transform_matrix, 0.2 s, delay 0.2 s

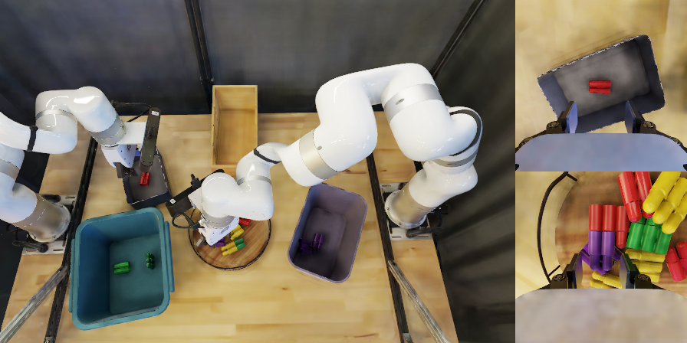R -80 24 62, -10 12 -99, 62 -77 -15, 44. L 133 269 123, 0 0 -100, -100 5 0, 59. Camera -320 -88 991, 43 0 -90, -4 -100 -1
right matrix: 0.781 0.618 -0.095 -0.080 0.625 -0.771 0.121 0.024 0.001 -0.154 -0.988 0.062; gripper: 0.044
left matrix: -0.051 -0.999 -0.003 0.133 -0.999 0.051 -0.001 0.269 0.001 0.003 -1.000 0.123; gripper: 0.059

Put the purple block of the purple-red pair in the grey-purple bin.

right matrix: 0.780 0.618 -0.096 -0.081 0.626 -0.771 0.117 0.025 -0.002 -0.151 -0.988 0.057; gripper: 0.043
left matrix: -0.051 -0.999 -0.002 0.133 -0.999 0.051 -0.003 0.269 0.003 0.002 -1.000 0.123; gripper: 0.060
